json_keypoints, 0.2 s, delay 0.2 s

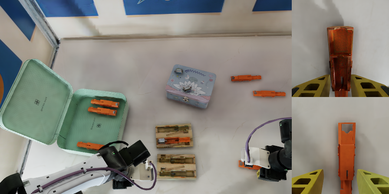R 163 -291 43, 0 20 -98, 99 -14 -2, 36. L 119 161 19, 0 1 -100, -99 -11 0, 22. Camera 11 7 856, 45 11 -89, 5 -99 -10
{"right": {"points": [162.9, -315.4, 160.9, 135.5, -287.2, 44.0, 191.4, -295.0, 42.7]}, "left": {"points": [118.6, 160.3, 138.5, 97.7, 158.8, 18.5, 139.4, 163.6, 18.5]}}

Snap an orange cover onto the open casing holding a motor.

{"right": {"points": [169.3, -317.6, 140.4, 143.7, -290.0, 23.0, 199.9, -297.2, 22.7]}, "left": {"points": [118.2, 160.1, 160.5, 102.3, 159.5, 40.5, 133.3, 163.0, 40.4]}}
